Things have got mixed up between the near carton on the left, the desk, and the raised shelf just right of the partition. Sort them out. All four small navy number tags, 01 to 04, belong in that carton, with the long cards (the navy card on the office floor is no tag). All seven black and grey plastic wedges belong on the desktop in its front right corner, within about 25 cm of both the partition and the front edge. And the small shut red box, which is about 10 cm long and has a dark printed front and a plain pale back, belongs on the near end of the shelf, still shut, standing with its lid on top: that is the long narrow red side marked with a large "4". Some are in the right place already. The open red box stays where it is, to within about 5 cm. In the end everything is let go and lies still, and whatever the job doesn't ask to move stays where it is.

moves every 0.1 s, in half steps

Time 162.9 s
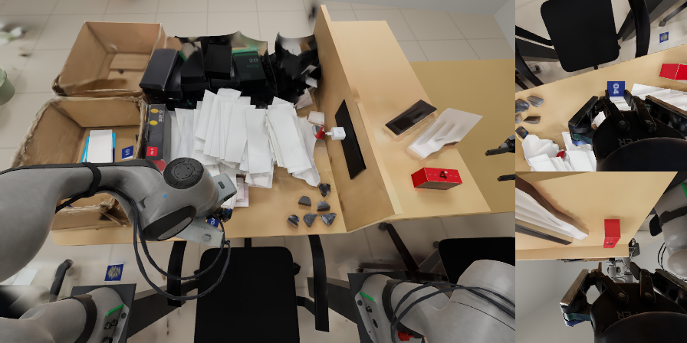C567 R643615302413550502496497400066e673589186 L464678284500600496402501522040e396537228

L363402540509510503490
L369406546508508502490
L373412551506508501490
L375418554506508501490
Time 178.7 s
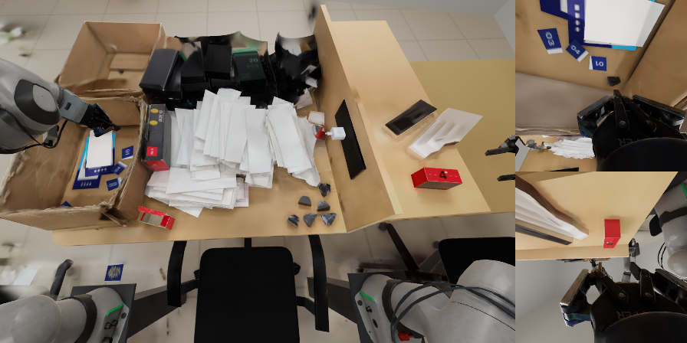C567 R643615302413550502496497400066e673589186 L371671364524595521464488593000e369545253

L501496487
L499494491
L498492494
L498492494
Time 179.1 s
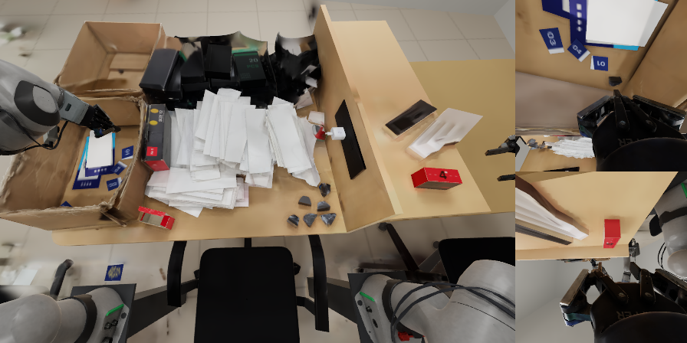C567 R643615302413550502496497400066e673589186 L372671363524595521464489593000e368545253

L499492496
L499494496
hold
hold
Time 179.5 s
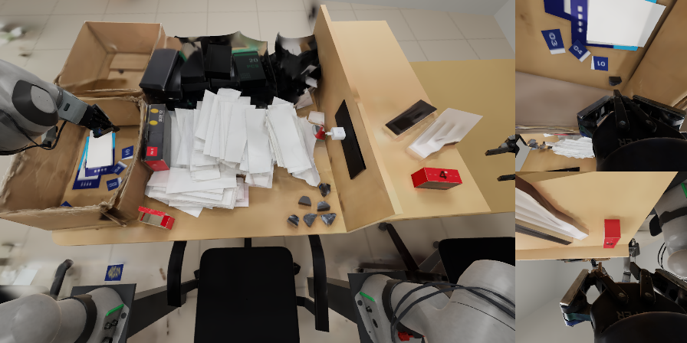C567 R643615302413550502496497400066e673589186 L372670363524595521464488593000e369544252

hold
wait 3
L506518513503488491500
L512534526508476480500
L519548540512466471500
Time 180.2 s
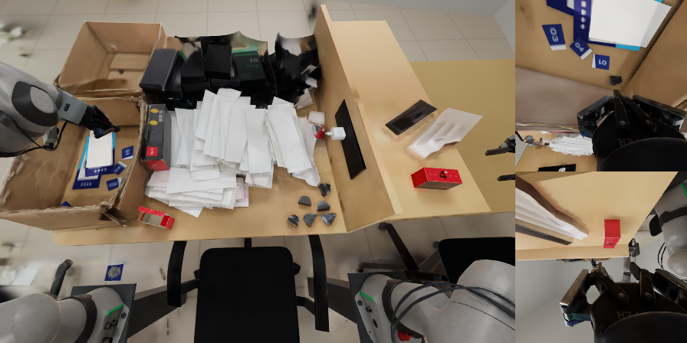C567 R643615302413550502496497400066e673589186 L372670363525594522460489591000e369544252

L523562549514462467500
L522572555515464464500
L520572556513466462500
L511556550511476473500
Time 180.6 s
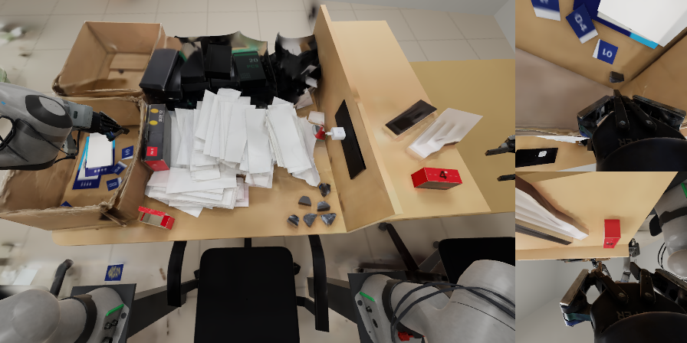C567 R643615302413550502496497400066e673589186 L376679366537587532441495580000e363548257

L509546554511478476500
L508538555512480478500
L509536554510482479500
L509536549510484482500
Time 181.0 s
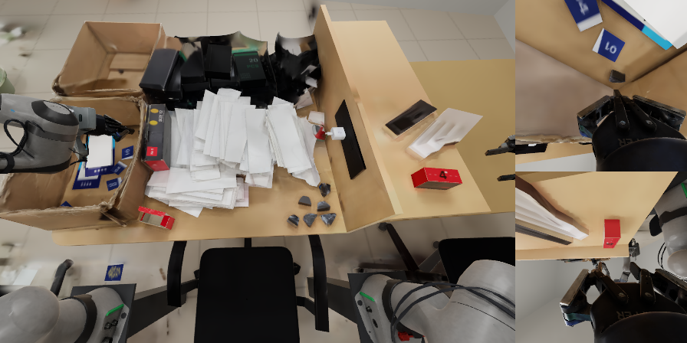C567 R643615302413550502496497400066e673589186 L378683370542583537433500575000e357553261

L504532543508486487500
L502530539508490490500
L504528536507492493500
L504528536507492493500
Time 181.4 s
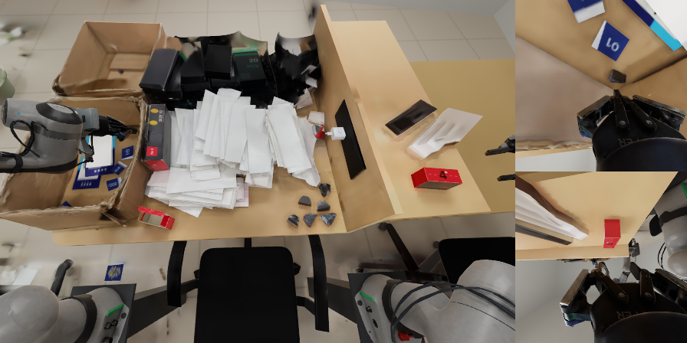C567 R643615302413550502496497400066e673589186 L379685372544581539431503572000e355556264

L504528536508492494500
L503530534508494494500
L501526531507494496500
L499522527507494496500
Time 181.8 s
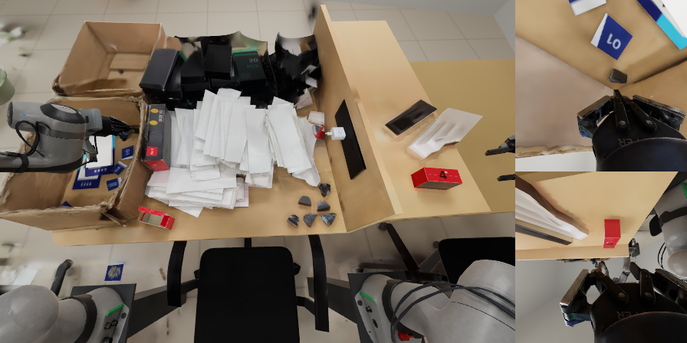C567 R643615302413550502496497400066e673589186 L380687374545580540430504571000e353558265

L498518526508496497500
L497516524506496498500
L495516522506496498500
L495516522506496498500
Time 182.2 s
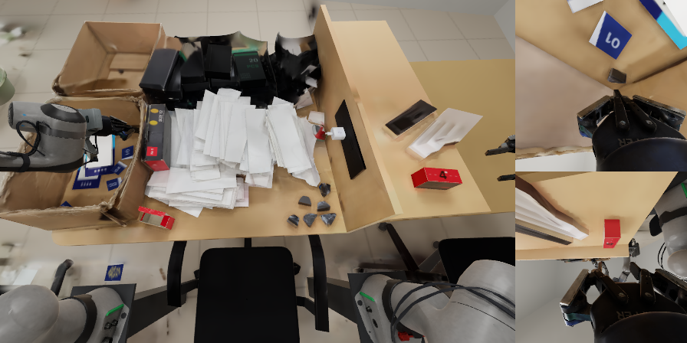C567 R643615302413550502496497400066e673589186 L380687375545579542429503571000e353559266

L498516518506496498500
L499514513
L500508507
hold
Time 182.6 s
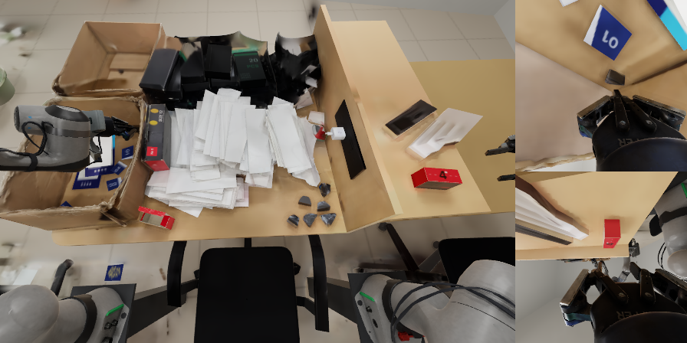C567 R643615302413550502496497400066e673589186 L380690377545578544428503570000e351561268

L498496501
L499494498
L499494496
L501496494
L501496494
L500496493
L500496493
L498496494
L498498494
L498498494
L500498493
L500498493
L500498493
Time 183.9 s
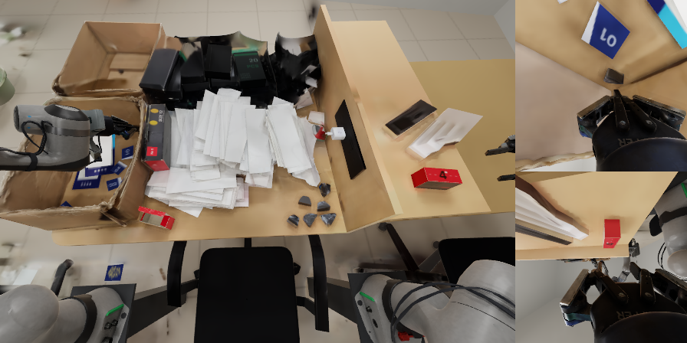C567 R643615302413550502496497400066e673589186 L380689377545577544428502570000e351561268

L500500493
L499500496
hold
hold
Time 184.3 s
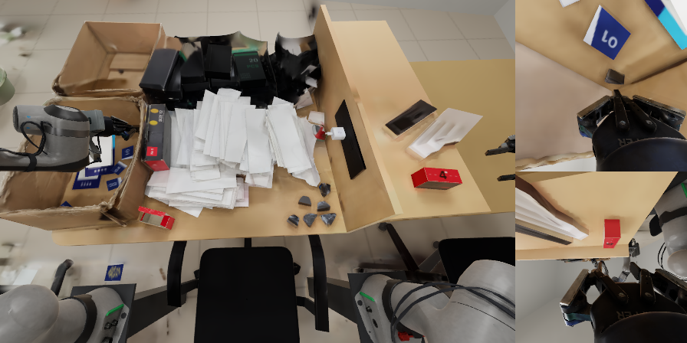C567 R643615302413550502496497400066e673589186 L380689377545578544428502570000e351561268

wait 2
L506512513
L513524523
L517534529
L523546535
L525550541
L523552545
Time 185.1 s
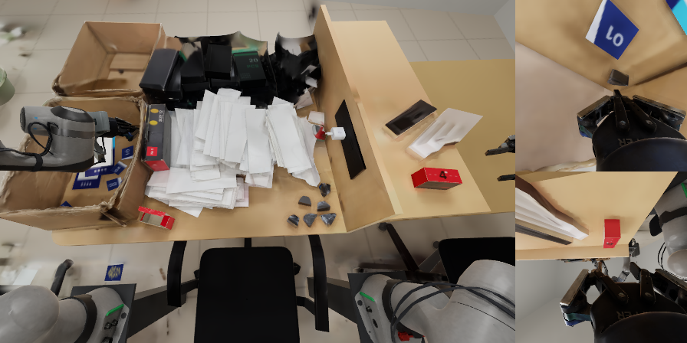C567 R643615302413550502496497400066e673589186 L383692377545578543429502570000e351563269

L517548544
L510544541
L501536531
L495528518
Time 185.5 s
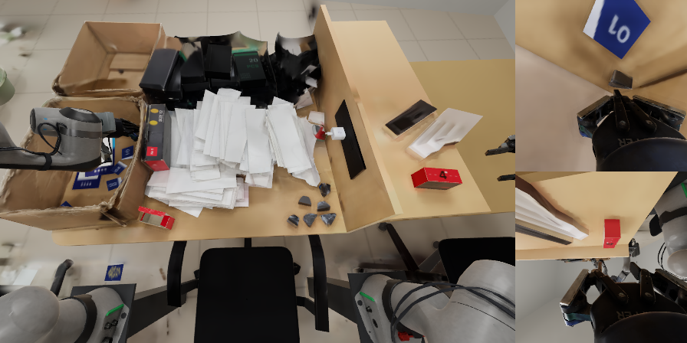C567 R643615302413550502496497400066e673589186 L385695379546578544428503569000e351566272

L488524503
L484520494
L481518482
L482518473
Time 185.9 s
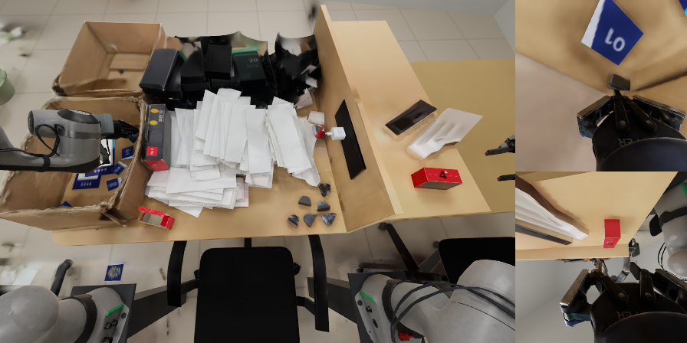C567 R643615302413550502496497400066e673589186 L382696378545578544428502569000e349566271

L482516466
L485512462
L488510467
L489508469
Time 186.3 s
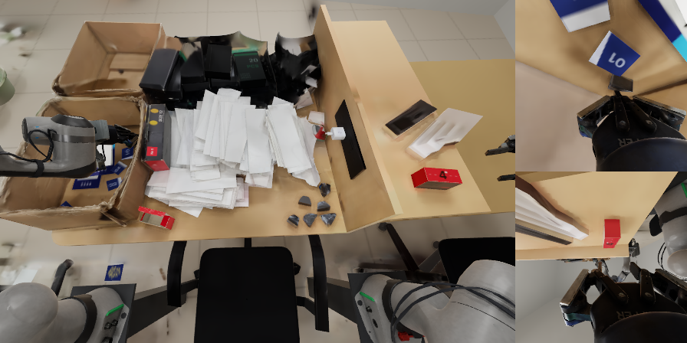C567 R643615302413550502496497400066e673589186 L379698372545578544428503569000e346566269

L494506480e494494492
L497502488
L501498494
hold
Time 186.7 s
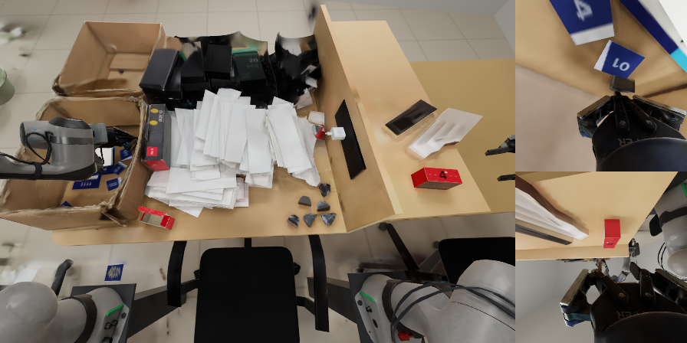C567 R643615302413550502496497400066e673589186 L378698370545578544428503569000e345565268

L504482507
L510466515
L506454508498510511500
L504446499493520519500
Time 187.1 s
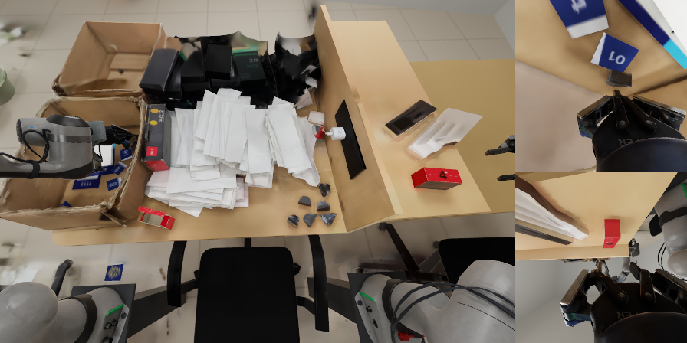C567 R643615302413550502496497400066e673589186 L378695372544578544430500571000e347563267

L497454488488528529514
L490464478485534536514
L488474472482538538527
L487484470481540537516
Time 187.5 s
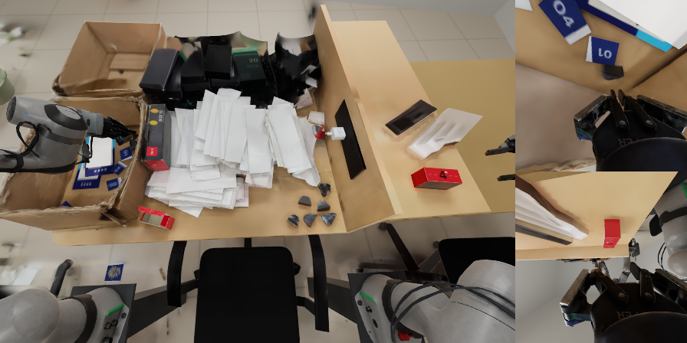C567 R643615302413550502496497400066e673589186 L377689370537587533444493582020e359556265

L485492469480540535527
L483496471480540535516
L487500480483528525513
L488500486484526523515
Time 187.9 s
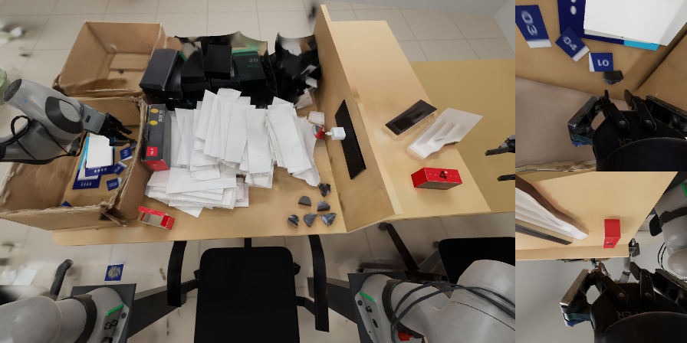C567 R643615302413550502496497400066e673589186 L375687366529593521460492591042e365552264

L486500490484528523514
L486500493484528520513
L482498495483528521515
L482498495481530522514
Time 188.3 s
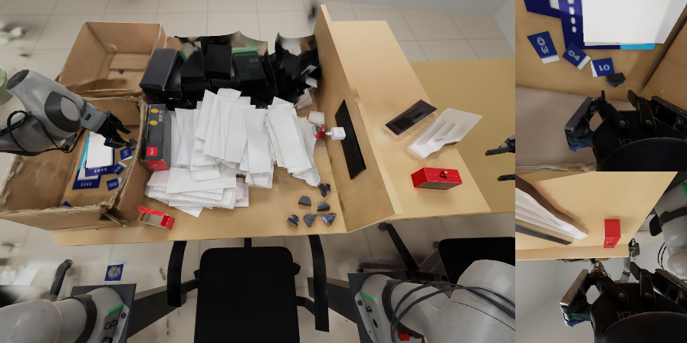C567 R643615302413550502496497400066e673589186 L374686363523597510475495597062e368552263

L481498496481530522513
L485500503487520516500
L487502506492510513500
L487506506495504511500
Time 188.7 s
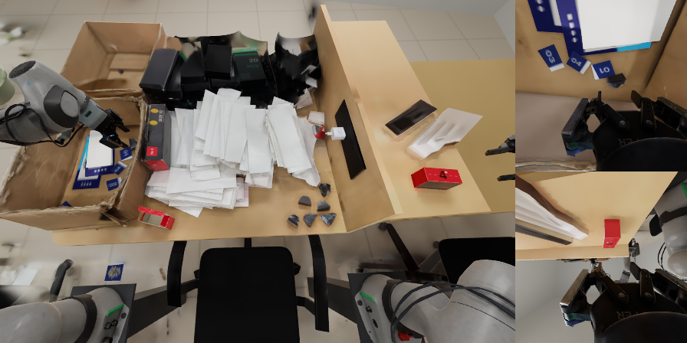C567 R643615302413550502496497400066e673589186 L373685362519598505485498599070e369552264

L486508504494504509500
L487508506494502509500
L489508505494502509500
L491508508496502508500
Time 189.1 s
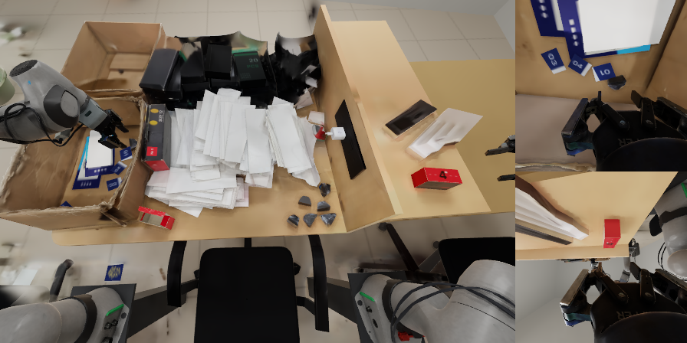C567 R643615302413550502496497400066e673589186 L372685361516599503486500599070e369552264

L497508509
L498510508
L499512506
L498510504
